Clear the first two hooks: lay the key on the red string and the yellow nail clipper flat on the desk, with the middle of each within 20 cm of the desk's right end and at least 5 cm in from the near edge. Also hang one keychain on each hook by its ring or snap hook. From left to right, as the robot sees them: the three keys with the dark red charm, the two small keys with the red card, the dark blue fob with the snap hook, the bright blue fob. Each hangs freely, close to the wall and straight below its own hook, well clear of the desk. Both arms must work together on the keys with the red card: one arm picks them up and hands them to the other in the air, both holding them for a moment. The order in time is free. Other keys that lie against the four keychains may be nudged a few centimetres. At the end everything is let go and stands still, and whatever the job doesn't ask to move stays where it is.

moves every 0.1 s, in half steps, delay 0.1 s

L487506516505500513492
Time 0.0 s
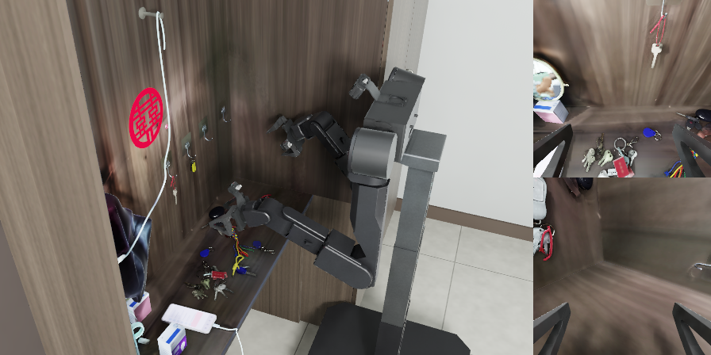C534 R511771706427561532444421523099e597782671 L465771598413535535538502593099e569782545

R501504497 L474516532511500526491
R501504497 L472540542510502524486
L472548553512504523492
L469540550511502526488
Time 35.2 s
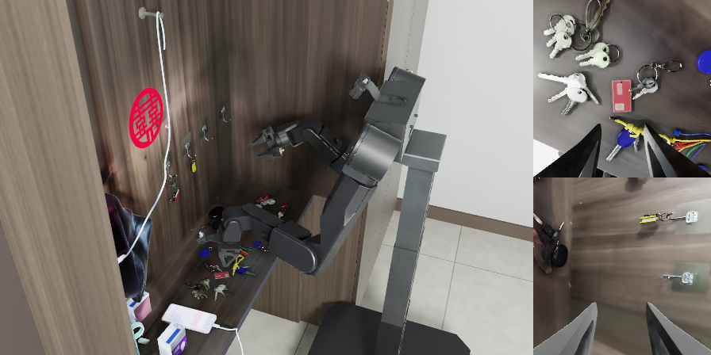C534 R488764679408539493460409512047e593781672 L469822600483599498484499599042e533774553

R443470383474462526500e476494504
R449462383470464527500e474492504
R457458386466468527500e473492503
R465458393461472525500e473492503
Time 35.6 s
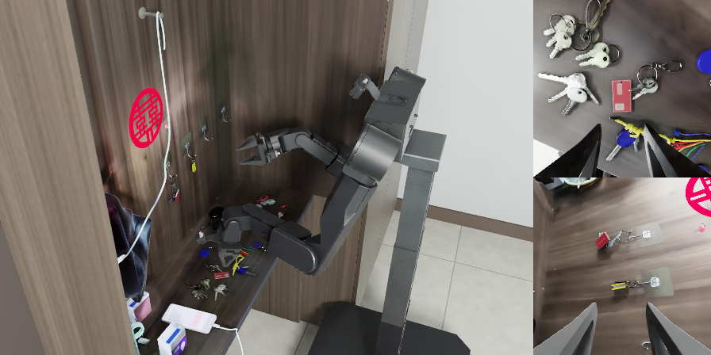C534 R478755656408513463477405522047e590780673 L469822600483599498484499599042e533774553

R470458406457476522500e472492501
R472462423455480521500e472492501
R475464439451484518500e472492501
R475476456450488510500e472490501
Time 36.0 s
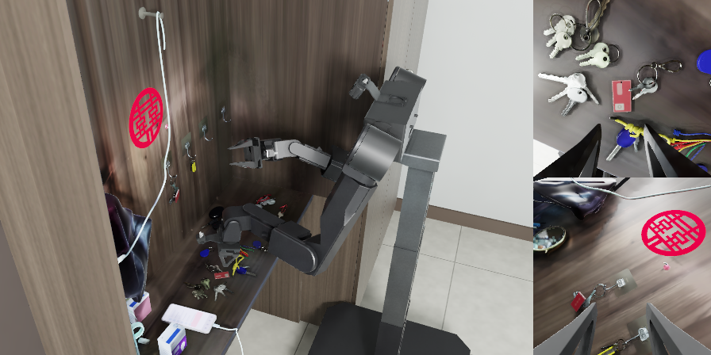C534 R473743640415480450491414550047e585778674 L469822600483599498484499599042e533774553

R471484473450494505500e472490501
R467494488451500501500e471490499
R465508499449504497500e471490499
R463522509452508494500e473490498
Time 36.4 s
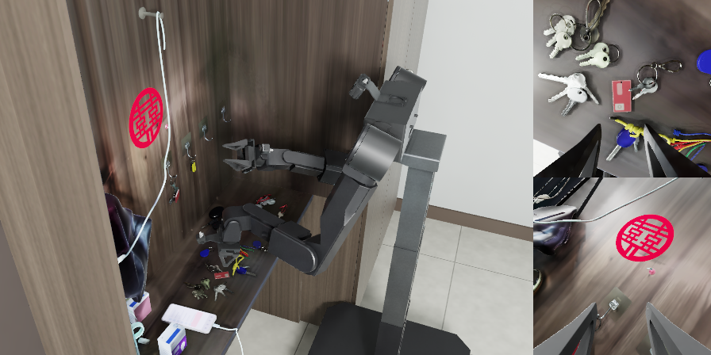C534 R469738638419457461495439579047e581776675 L469822600483599498484499599042e533774553

R461540516456512488500e473490498
R461550525459514485500e473490498
R463560526463516483500e475490497
R465568532466520480500e475490497
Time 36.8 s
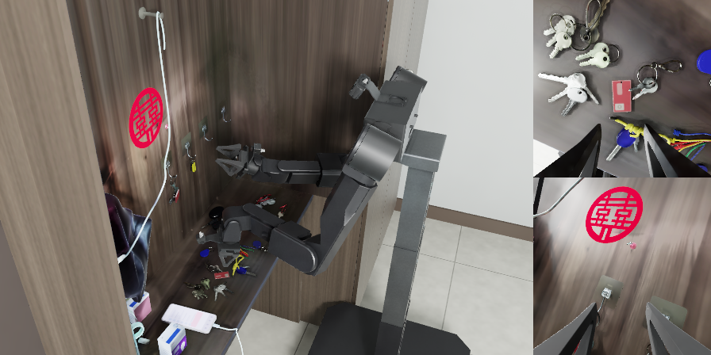C534 R462744645413453486501469595047e577775675 L469822600483599498484499599042e533774553

R469576530469518478500e477490497
R475576530474518478500e480492498
R482576529478520479500e481492497
R486572523481518480500e481492497
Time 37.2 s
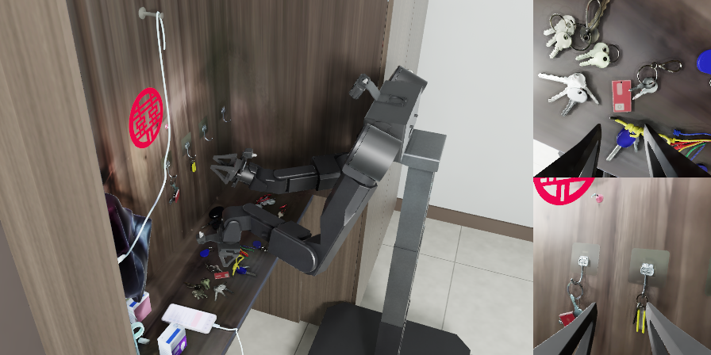C534 R458758654407465509514490599047e574773676 L469822600483599498484499599042e533774553

R490566517485514480500e483492496
R494556516489512483500e486494497
R495544513490512487500e488494496
R495532509494508492500e488496496
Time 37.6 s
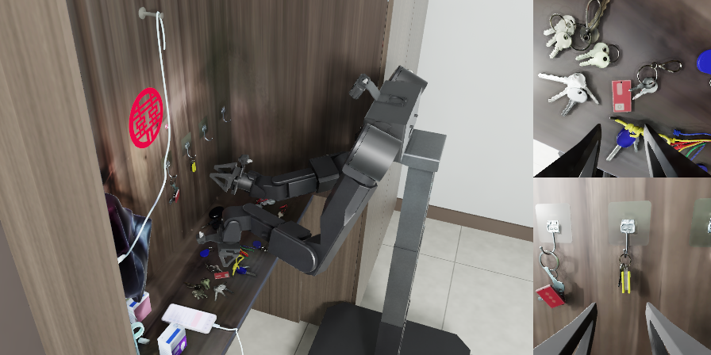C534 R457771659405478523524498597047e572772676 L469822600483599498484499599042e533774553

R496518500496504495500e492496497
R496506495e494498496
R494500492
R494498492
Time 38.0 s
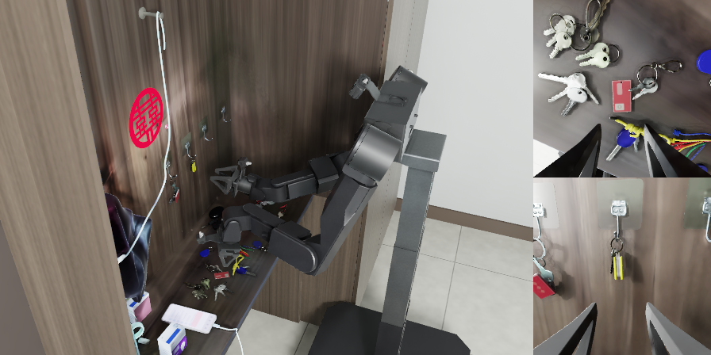C534 R457775661405482527528500596047e571772676 L469822600483599498484499599042e533774553

R495498493
R495498493
R495498493
R496498495
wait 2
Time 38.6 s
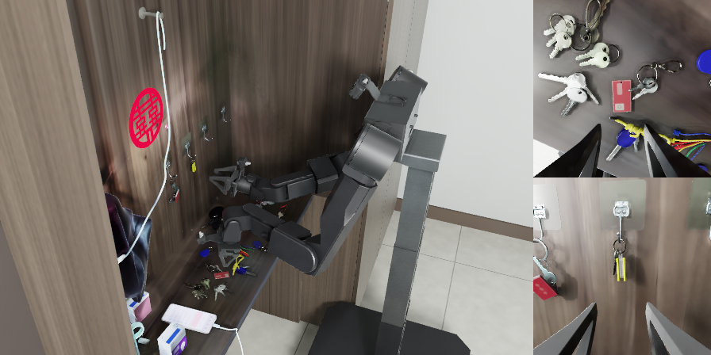C534 R456774660405482527527500596047e570772675 L469822600483599498484499599042e533774553

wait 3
R483496505
R465492510
R456488518
R456488518
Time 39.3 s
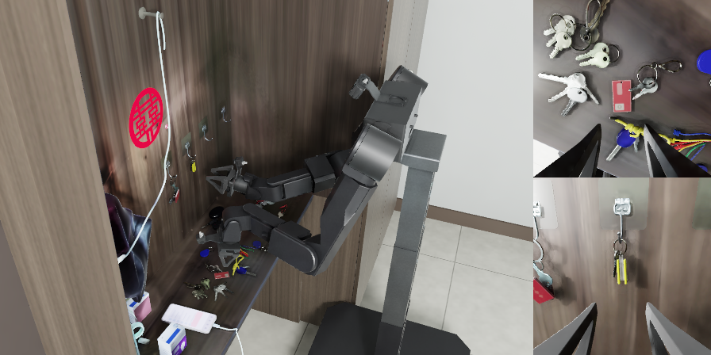C534 R452774661405482526527500596047e567770675 L469822600483599498484499599042e533774553

R459496521
R463500522e463472509
R478500514e474480511
R482496508
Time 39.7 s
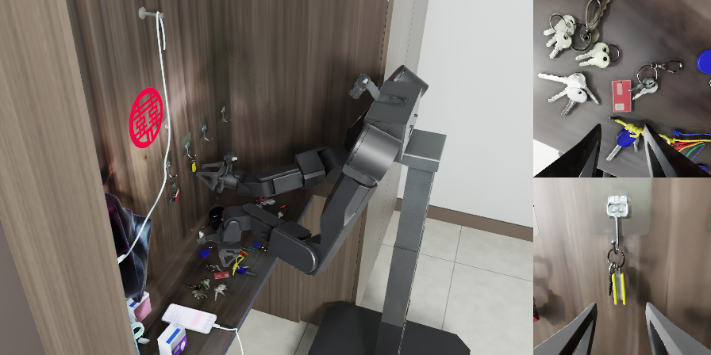C534 R444772664405483527527502596047e560765675 L469822600483599498484499599042e533774553

R485502511
R481506512
R487498505
R488496503
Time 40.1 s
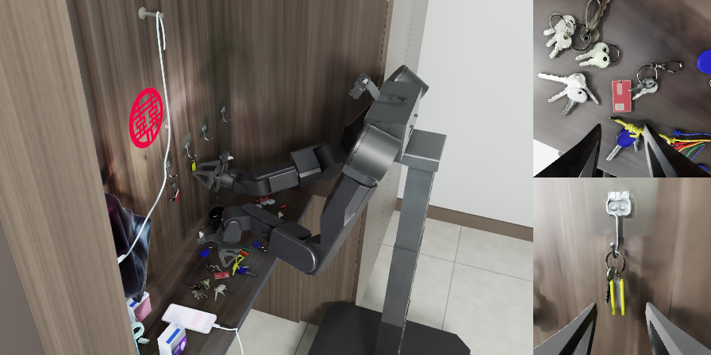C534 R441772665405483527527499596047e556762676 L469822600483599498484499599042e533774553

R489500505
R486500508
R484496509e482482508
R488498507e482482510
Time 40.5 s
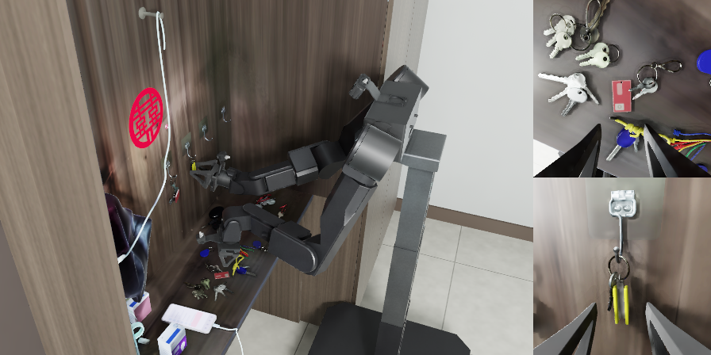C534 R439771665405483527527501596047e554760675 L469822600483599498484499599042e533774553

R493496503
R501504508
R504508509
R504508509
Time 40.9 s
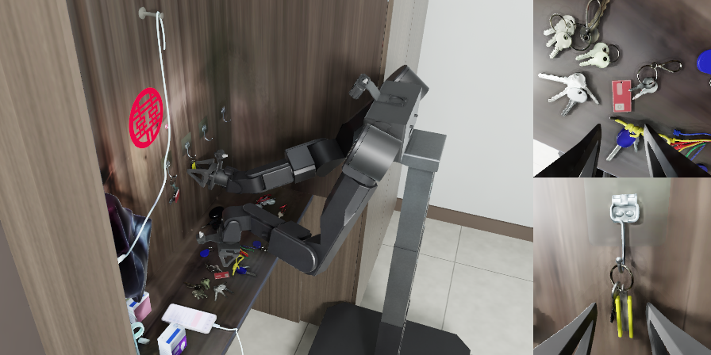C534 R437770665405482526527501596047e551758676 L469822600483599498484499599042e533774553

R504508509
R504506505
R503504503
R502500504
R502500504
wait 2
R500498504
hold
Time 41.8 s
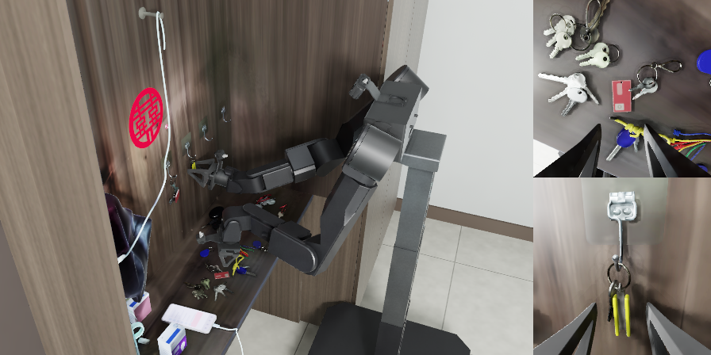C534 R437770665405482527527501596047e551758676 L469822600483599498484499599042e533774553

hold
hold
R500500500500500500460
R500500500500500500460
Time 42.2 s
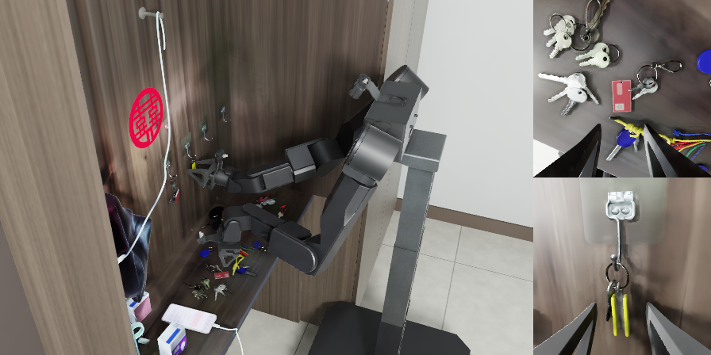C534 R437770666405482527527500596041e551758676 L469822600483599498484499599042e533774553

R500500500500500500466
R500500500500500500480
R500500500500500500480
R500500500500500500480
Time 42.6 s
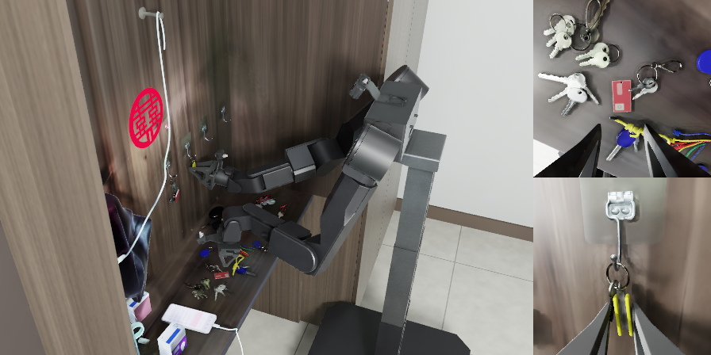C534 R437770666405482527527500596021e551758676 L469822600483599498484499599042e533774553

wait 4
R502492499
R502484499
R505476496
R509476490
R512478486
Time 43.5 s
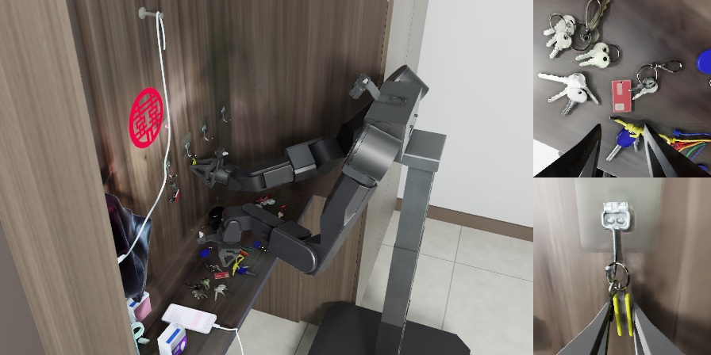C534 R437768666405483528528500596021e552758677 L469822600483599498484499599042e533774553

R514478486
R515476483e506500515
R516476482e508502514
R524484479
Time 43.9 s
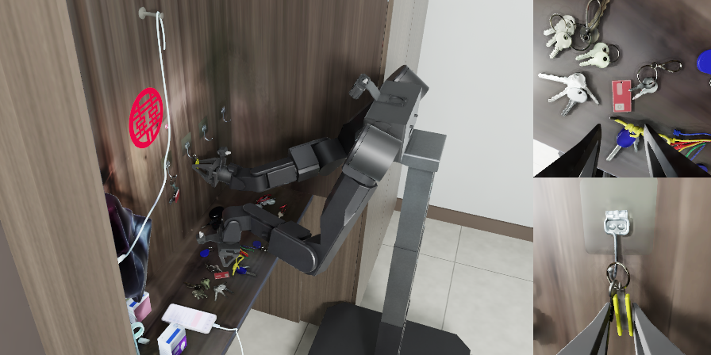C534 R441767665405484528528500596021e554760679 L469822600483599498484499599042e533774553

R530486479
R543510493494508492490
R553536513490518480490
R537526506493512488490
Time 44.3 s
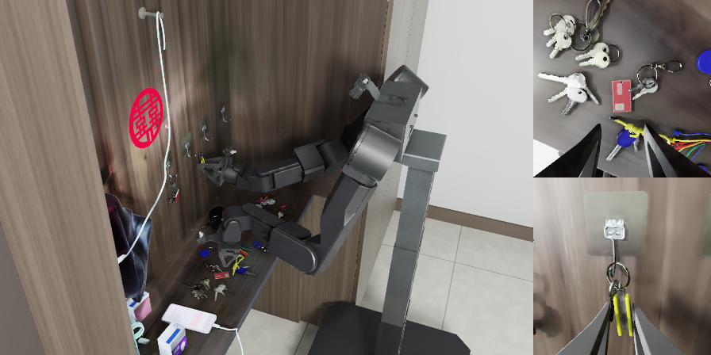C534 R447768666406488533533500594021e558762680 L469822600483599498484499599042e533774553

R536524504491512489490
R544530512489518483490
R532514504492510490490
R534528510490510487490e513506505
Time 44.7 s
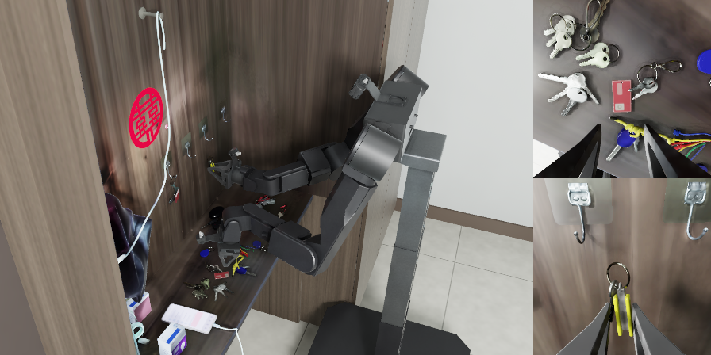C534 R454774669410500544544502590021e562765680 L469822600483599498484499599042e533774553

R540538524489518479490e509504507
R528524515492512486490
R527528513490510487490
R533540521483514481490
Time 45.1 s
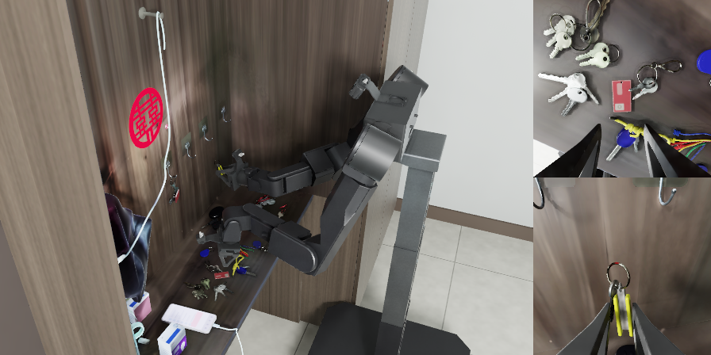C534 R461781674416514553553501585021e564766681 L469822600483599498484499599042e533774553

R525530518488510488490
R523536523488508486490
R526548532481512480490
R522534532486510486490
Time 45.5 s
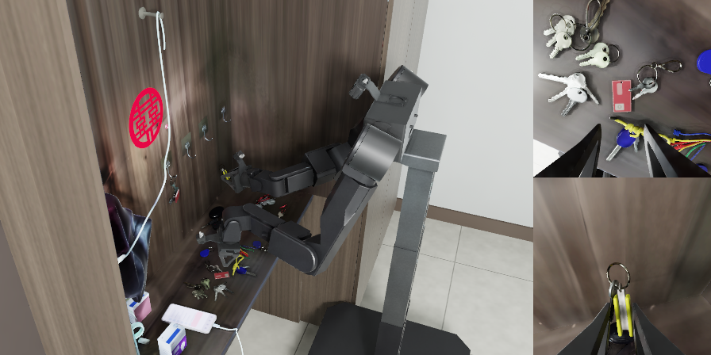C534 R466789677422529556559502581021e565767682 L469822600483599498484499599042e533774553

R519536535485510485490
R522548537478512479490
R516532532486510486490
R517536541488510486490
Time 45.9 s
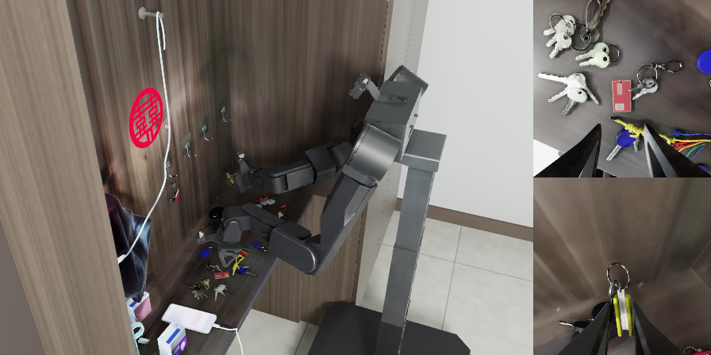C534 R470798684431546557565503576021e567767685 L469822600483599498484499599042e533774553

R520554544480512478490
R515542541486510482490
R514536548487512484490
R512542545482512482490
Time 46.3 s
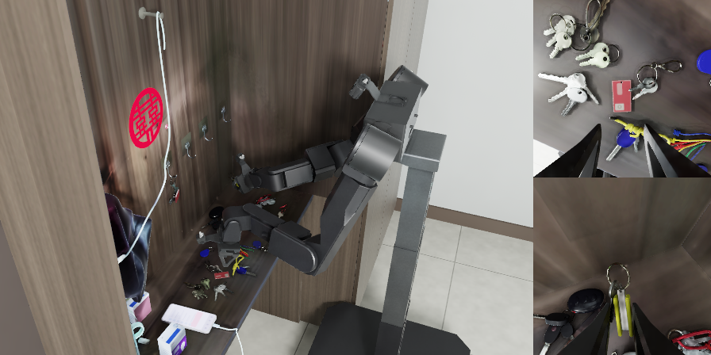C534 R474807690441560555570503572021e568766687 L469822600483599498484499599042e533774553

R510532539488510486490
R517538545487510484490
R519548546478512479490
R513534542487510484490
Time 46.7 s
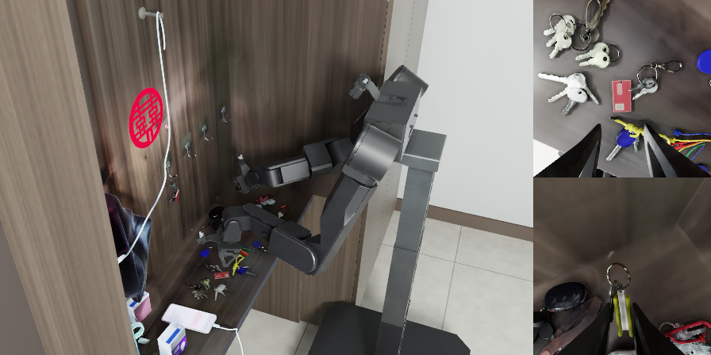C534 R477816696452573549574503567021e567765690 L469822600483599498484499599042e533774553

R511534547489510485490
R511544537485508485490
R513542538488510486490
R510536528491508489490
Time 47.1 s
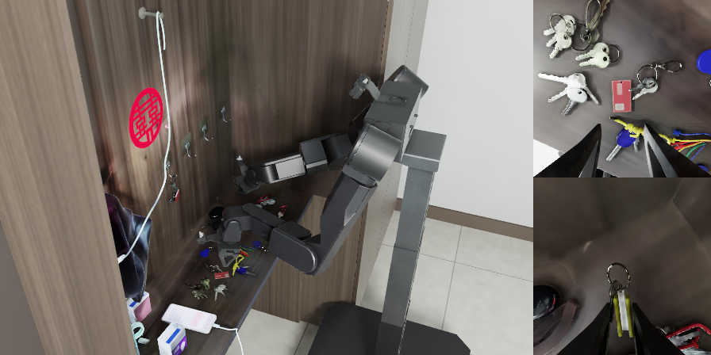C534 R480824703463582544577501563021e565762692 L469822600483599498484499599042e533774553

R503532518492506492490
R501530513495504493490
R497522503496502495490
R494518490
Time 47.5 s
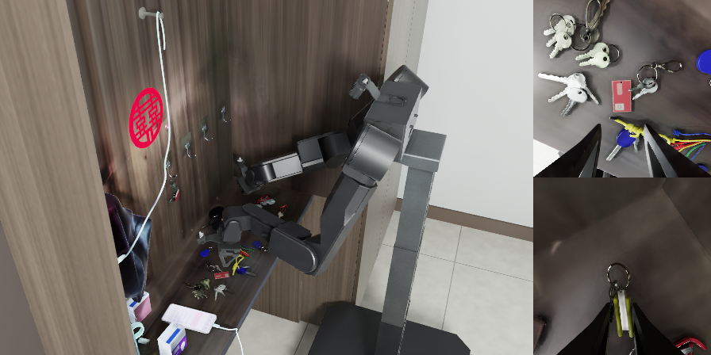C534 R482830709469585543579498561021e564761693 L469822600483599498484499599042e533774553

R488514486
R489514485494500500490
R490514487494502500490
R492512490
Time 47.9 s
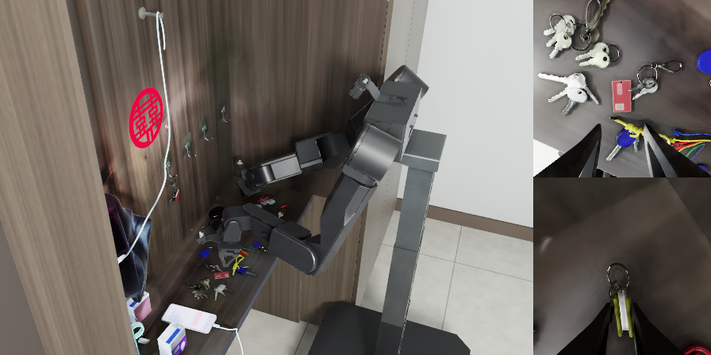C534 R482833710470586542579498561021e563761692 L469822600483599498484499599042e533774553

R490512487
R491508484
R490502482
R489498483
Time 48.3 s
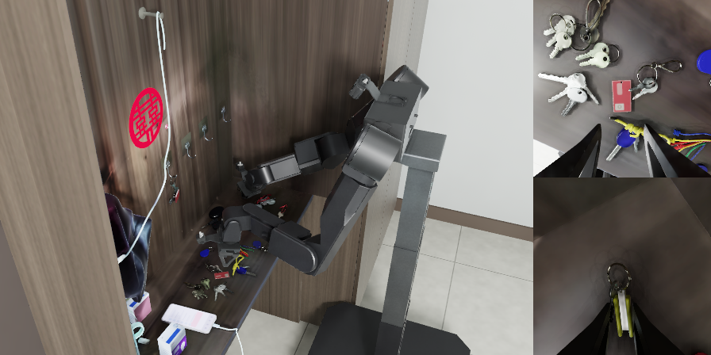C534 R483835710470586542580498560021e562760691 L469822600483599498484499599042e533774553

R487498484
R489498483
R489496483
R489496485
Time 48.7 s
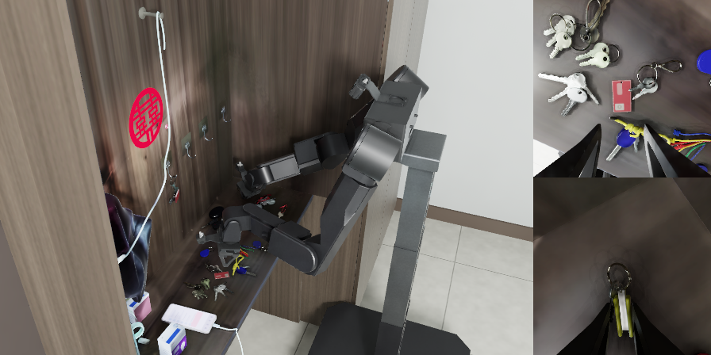C534 R482836710470586541580499560021e562760691 L469822600483599498484499599042e533774553

R492498492
hold
hold
hold
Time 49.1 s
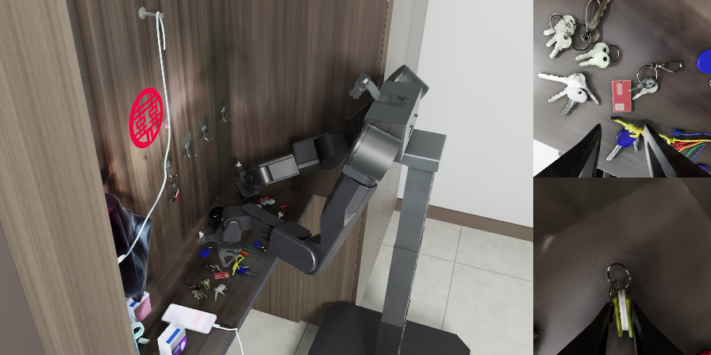C534 R481835708470586540580500561021e561760690 L469822600483599498484499599042e533774553

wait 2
R502500499499500498526 L500526500500496500506
R502500499499500498526 L501552502500492500506
R500478489500498500523 L510562498500492496506
R499464481500498500505 L515552505501496493500
R488452477502496506500 L512538502
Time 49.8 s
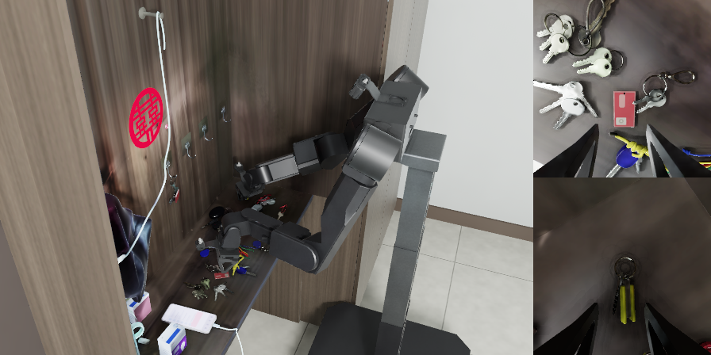C534 R481833706471587539580500560045e561760690 L467829600481598496481500598047e534775555

R496468495 L507524497
R506480504 L509520501
R513484505 L508518503
R510482502 L510520504
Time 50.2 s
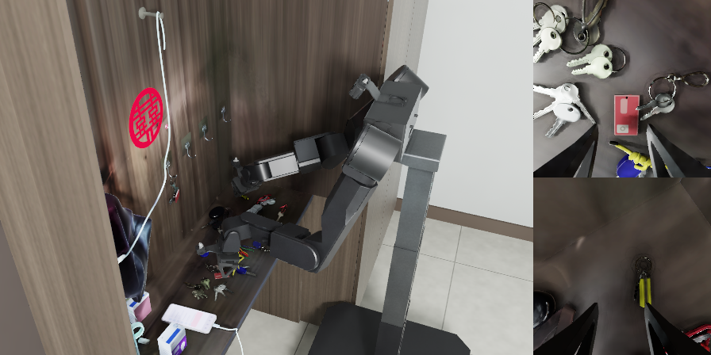C534 R478826703469587539580502560045e561760691 L468833599482598496480501598048e534775556

R506484500 L508516503
R509488501 L508516503
R510490504 L508514503
R510490504 L508514503
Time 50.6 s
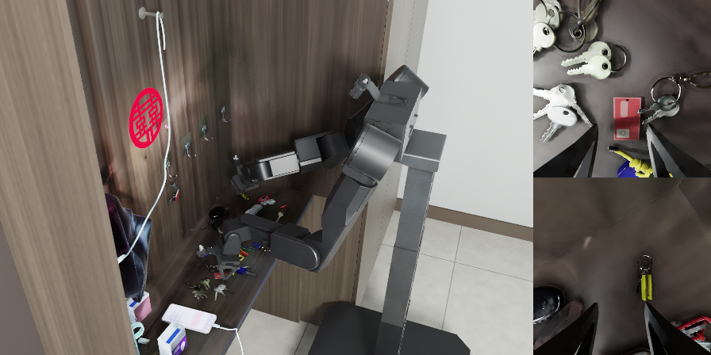C534 R478823701468586539580502561045e561760691 L468835599482598496480501598048e534775557

R510490504 L506512504
R509494505 L506510504
R510498509 L506506504
R512502512 L505504507
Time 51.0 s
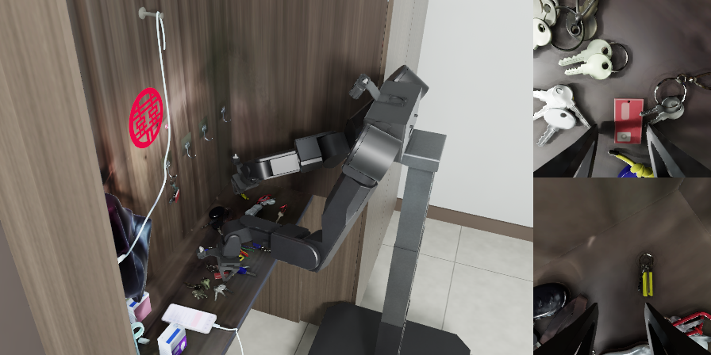C534 R478821700468586539579502561045e561760692 L468836599482598495480501598048e535775557

R512502512 L504504505
R512504512 L506504504
R512504512 L504504505
R510504509 L505504502
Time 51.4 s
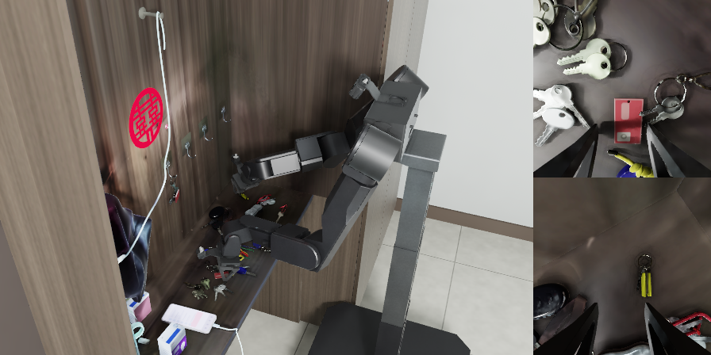C534 R478821701468586539579502561045e562760692 L468836599482598496480500598048e535775557

R506502504 L505504502
L504504500
hold
hold
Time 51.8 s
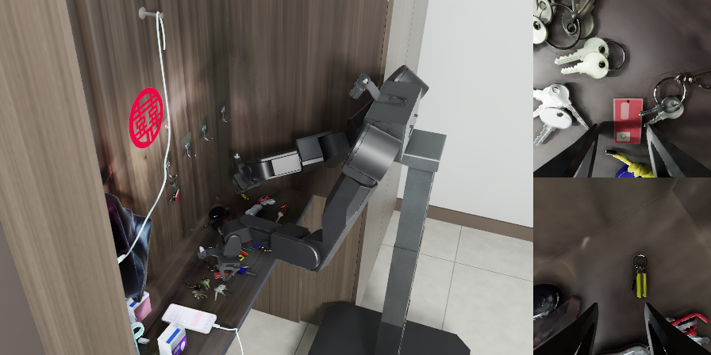C534 R479821701468586540579501561045e562760693 L468836599482598496480500598048e535775558

hold
L500500500500500500460
L500500500500500500460
L498500496500500500464
L498500494500500500475
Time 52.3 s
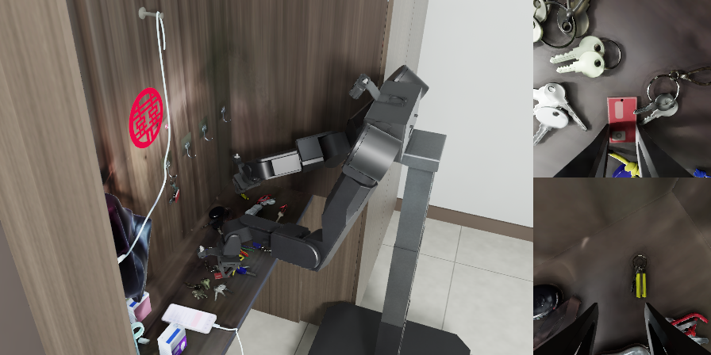C534 R479821702468586540579501561045e563760693 L468836600482598497480500598025e535775558

L498498494500500500475
L498498494498500501475
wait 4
L498480501
L499460503
L493444505
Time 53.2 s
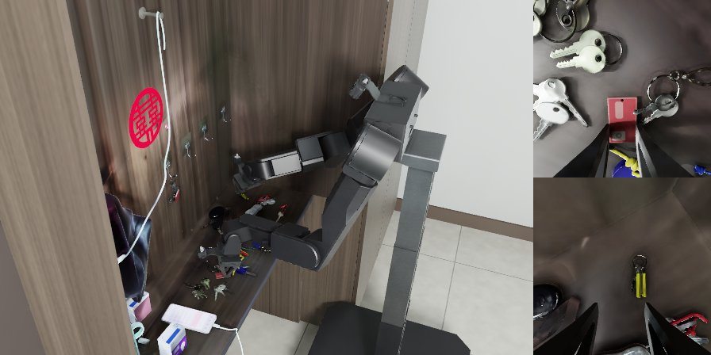C534 R479821702468586540579501561045e563760693 L470835600485599497479500598025e535775558

L487436501501502508490
L488456498500502506490
L489478500500502506490
L494490502
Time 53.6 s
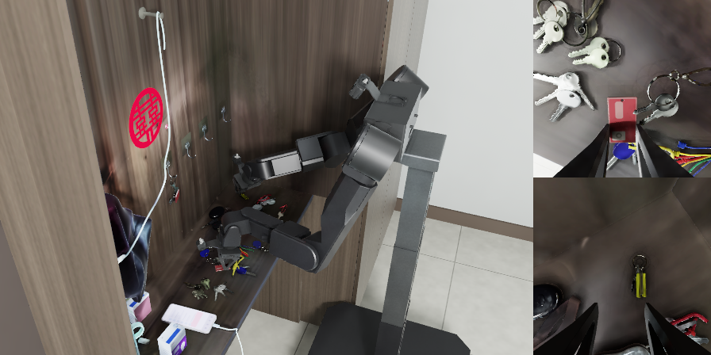C534 R479821702468586540579501561045e563760693 L469828601485599497479499598025e534775556

L496492502
L496492502
L494492502
L496494500
L497496499
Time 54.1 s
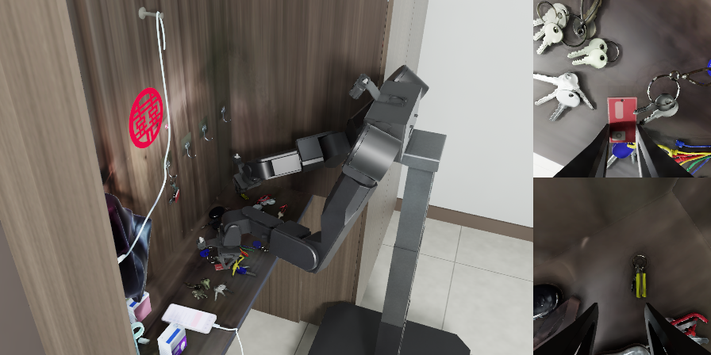C534 R479821702468586540579501561045e563760693 L469827601484599498480499598025e533775556

hold
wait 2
Le499500498
L501502502506502498490e500498494
L505504507510506494490e496498486
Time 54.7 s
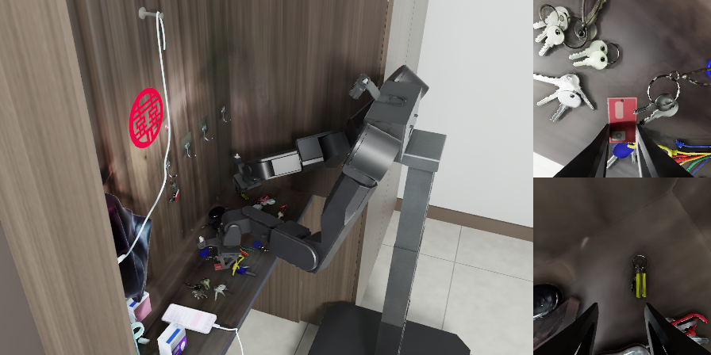C534 R479821702468586540579501561045e563760693 L469827601483599498480499598025e533774555

L508502510514508492490e496496480
L511502511518510490490e496494474
L516500517523512488490e494494470
L520498518525514487490e494492466
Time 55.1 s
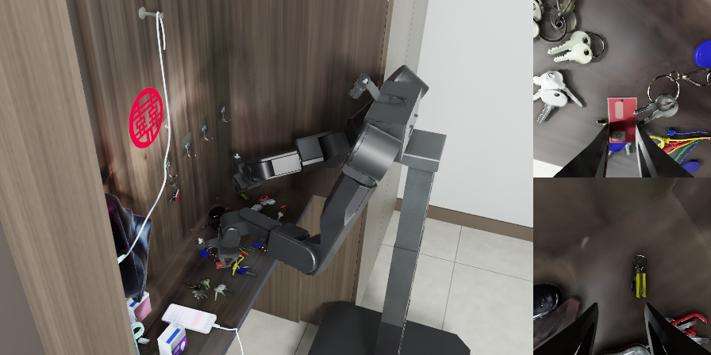C534 R479821702468586540579501561045e563760693 L470827604490599511486488598025e532773551

L522492517528514489490e495490463
L526488522531516487490e497490460
L529480523533518486490e496488458
L531472524535516485490e495484457
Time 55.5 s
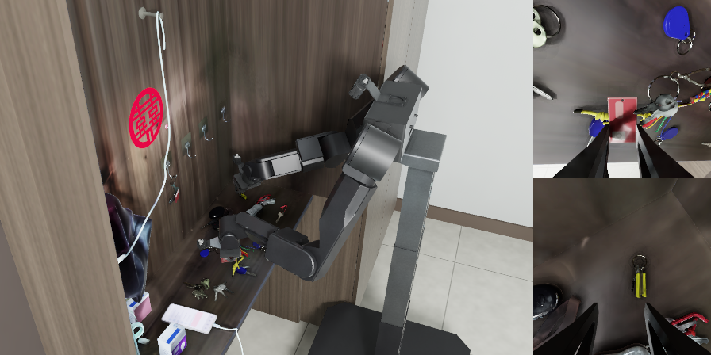C534 R479821702468586540579501561045e563760693 L475824609502594533494467594025e531771544

L533464523536516487490e494484455
L534458520537516489490e496482454
L536452520538516488490e497482456
L535448516538514487490e497480456
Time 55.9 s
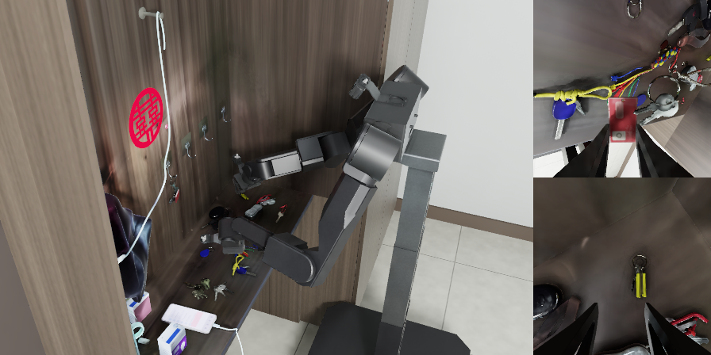C534 R479821702468586540579501561045e563760693 L481815615516580557500442581025e529768535

L534442514538512487490e497480460
L532440510535512490490e497480462
L531440507533510491490e500482463
L528442504531508491490e500482468
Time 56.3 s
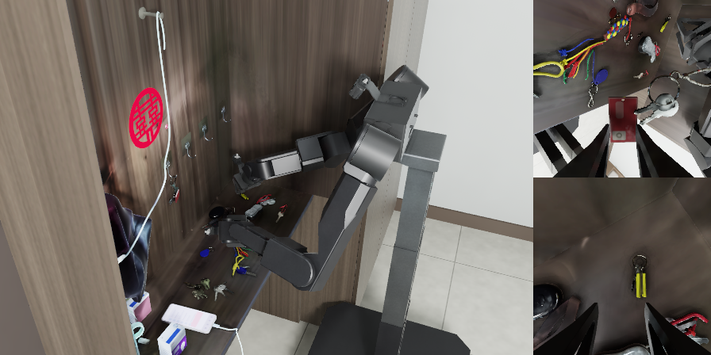C534 R479821702468586540579501561045e563760693 L488801619529557577501420560025e528763527

L524448501528506490490e501484471
L522456500522504491490e501486476
L517464499518504492490e501488480
L515472500515504494490e501492487
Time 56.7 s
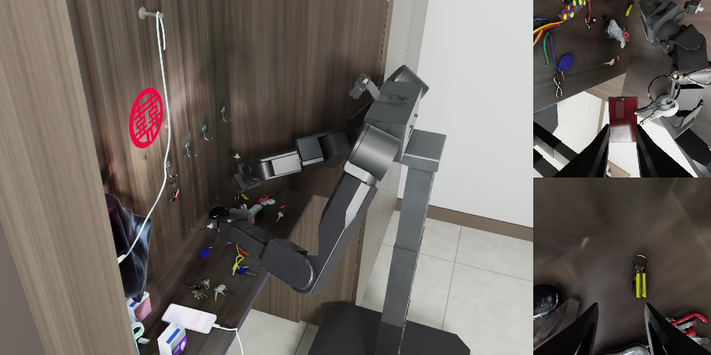C534 R479821702468586540579501561045e563760693 L491790620535541584498410544025e527760522

L508486499507500497490e502496490
L506494500e503500497
L506500500
L506502500
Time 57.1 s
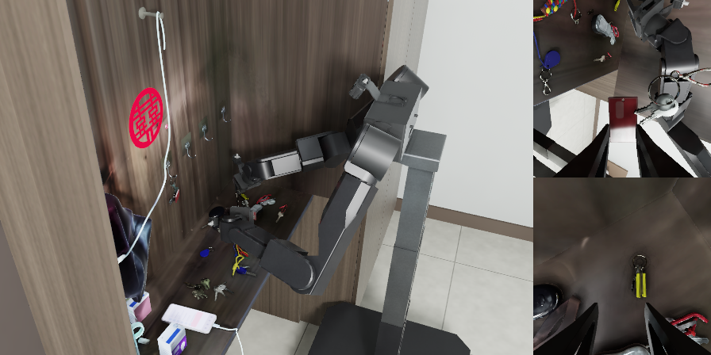C534 R479821702468586540579501561045e563760693 L492788619535538585497409542025e527759521

L504502500
L504502500
hold
hold
hold
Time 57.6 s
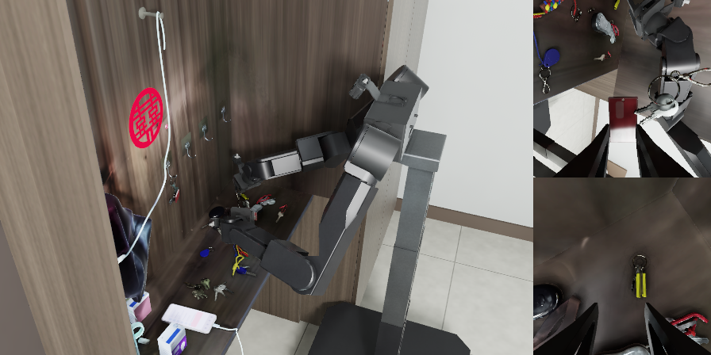C534 R479821702468586540579501561045e563760693 L493789619535538586497409542025e528759520

hold
R497500499e498498501
R492500497500496500500e500500500
R487502495499492503500e500500500
R482504492500488506500e502502499
R480508489499486507500e504504498
R479512487497484508500e506504498
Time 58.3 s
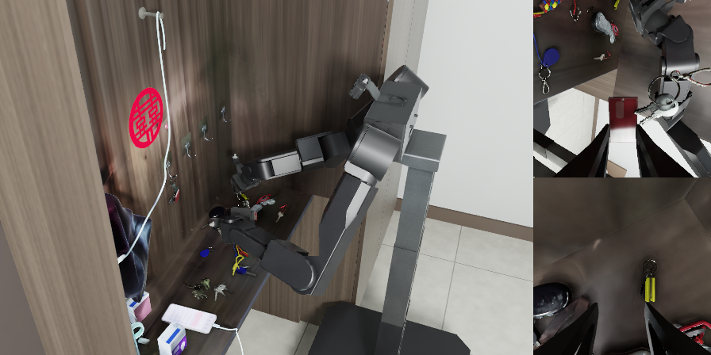C534 R476821700462585538574503567045e563760693 L493789619535538586497409541025e528759520

R479514485498482510500e507506497
R475516482498480510500e507506497
R473514477496478512500e507506495
R473514472495476513500e507508495
